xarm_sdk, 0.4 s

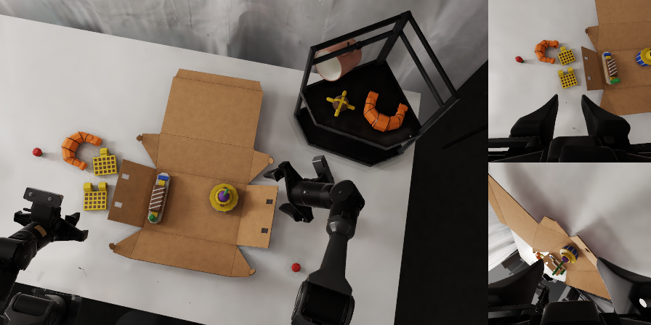R 397 -189 109, 10 66 -75, -61 -55 -57, 94. L 223 282 162, 50 -3 -86, -7 -100 0, 43. Camera 122 -165 1272, 27 6 -96, 21 -98 0
right.set_servo_cartesian([396.6, -189.3, 108.5, -142.6, 20.3, -33.0])
right.set_gripper_position(802)
left.set_servo_cartesian([222.9, 281.5, 162.0, 179.9, -30.3, -3.8])
left.set_gripper_position(370)

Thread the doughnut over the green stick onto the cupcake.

right.set_servo_cartesian([402.2, -227.6, 116.6, -142.4, 3.6, -19.1])
right.set_gripper_position(812)
left.set_servo_cartesian([223.0, 281.6, 161.9, 180.1, -30.3, -3.8])
left.set_gripper_position(364)
